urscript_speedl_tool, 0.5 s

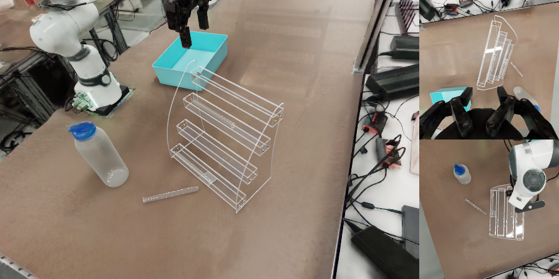R -73 325 621, -1 100 6, -49 5 -87, 63. Camera 734, -9 75 65, 99 12 0

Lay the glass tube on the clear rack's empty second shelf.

speedl(in_tool([-0.019, 0.081, 0.087, -0.02, -0.05, -0.17]), a=5)
rq_move(3)
